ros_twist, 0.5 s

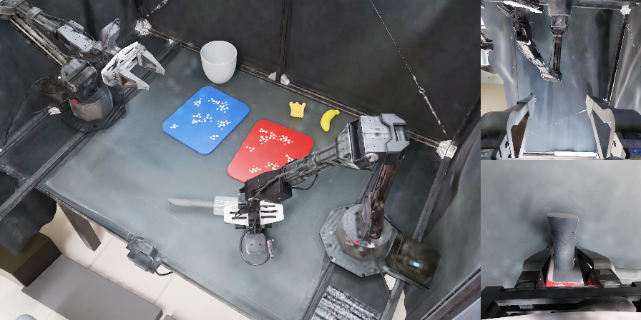R -111 -200 13, 9 3 -100, -53 85 -2, 39. L 7 175 289, 2 -100 0, 100 2 -6, 63. Camera -613 -455 1093, 51 30 -81, 51 -86 0

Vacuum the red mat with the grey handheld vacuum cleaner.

right_twist: {linear: {x: 0.000, y: -0.001, z: 0.055}, angular: {x: 0.00, y: 0.00, z: 0.00}}
right_gripper: {position: 0.000}
left_twist: {linear: {x: 0.000, y: 0.000, z: 0.000}, angular: {x: 0.00, y: 0.00, z: 0.00}}
left_gripper: {position: 0.063}
